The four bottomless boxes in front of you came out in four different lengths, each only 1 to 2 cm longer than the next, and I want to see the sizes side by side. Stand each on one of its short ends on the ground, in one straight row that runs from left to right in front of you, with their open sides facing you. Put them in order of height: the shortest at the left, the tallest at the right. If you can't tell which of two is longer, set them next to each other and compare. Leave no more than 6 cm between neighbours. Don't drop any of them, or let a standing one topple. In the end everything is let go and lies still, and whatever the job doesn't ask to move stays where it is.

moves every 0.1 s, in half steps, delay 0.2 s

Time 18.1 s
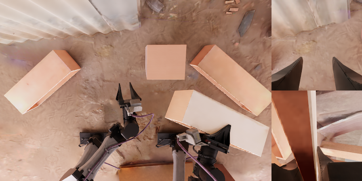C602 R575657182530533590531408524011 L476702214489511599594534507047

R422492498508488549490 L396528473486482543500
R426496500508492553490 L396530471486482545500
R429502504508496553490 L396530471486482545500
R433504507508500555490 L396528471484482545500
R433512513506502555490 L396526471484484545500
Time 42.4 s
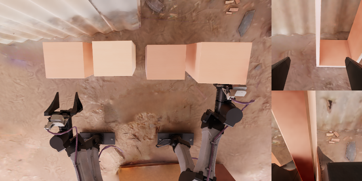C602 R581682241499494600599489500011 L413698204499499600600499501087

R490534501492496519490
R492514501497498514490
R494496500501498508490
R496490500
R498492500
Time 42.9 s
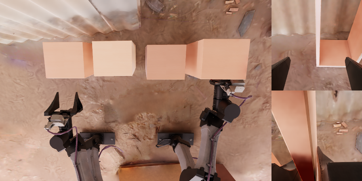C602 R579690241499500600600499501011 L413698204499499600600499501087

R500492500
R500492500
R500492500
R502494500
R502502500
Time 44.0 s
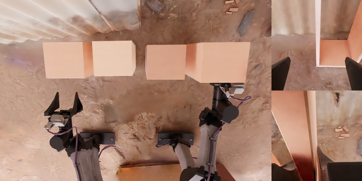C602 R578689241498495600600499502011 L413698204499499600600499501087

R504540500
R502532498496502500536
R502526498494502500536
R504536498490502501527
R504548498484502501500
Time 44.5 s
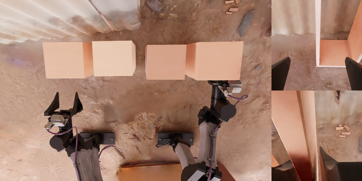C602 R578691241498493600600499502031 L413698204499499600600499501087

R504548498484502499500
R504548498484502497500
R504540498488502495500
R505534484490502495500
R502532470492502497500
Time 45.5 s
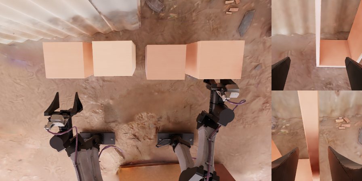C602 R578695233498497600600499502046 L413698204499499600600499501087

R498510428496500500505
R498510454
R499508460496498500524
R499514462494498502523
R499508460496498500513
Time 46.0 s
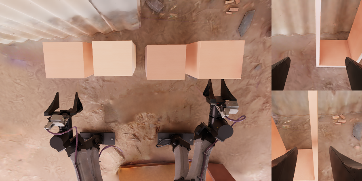C602 R579693220499496600600499501055 L413698204499499600600499501087

R499506464
R498512474
R498516476496498502514
R500518476496500502514
R500518474496500504508
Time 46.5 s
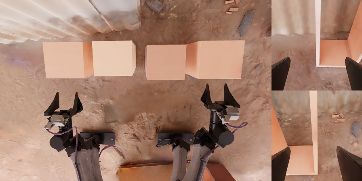C602 R579691215498496600600498502076 L413698204499499600600499501087

R500516474
R500516476494498503500
R499518482494498503500
R499518490
R499516492
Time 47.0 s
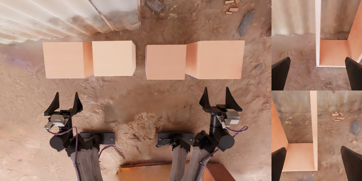C602 R579690211498497600600498502086 L413698204499499600600499501087

R501518492
R500516494
R500512496
R500506498
R500504498
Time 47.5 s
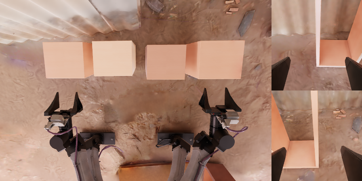C602 R579692210497498600600499503086 L413698204499499600600499501087

hold
hold
hold
hold
hold
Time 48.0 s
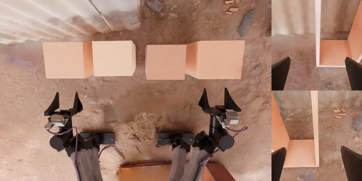C602 R578692210497498600600500503086 L413698204499499600600499501087

hold
hold
hold
hold
hold
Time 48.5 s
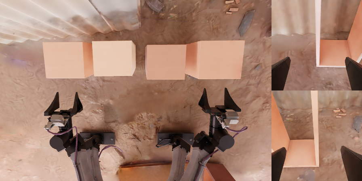C602 R578692210497498600600500503086 L413698204499499600600499501087

hold
hold
hold
hold
hold
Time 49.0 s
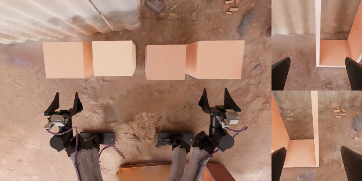C602 R578692210497498600600500503086 L413698204499499600600499501087

done
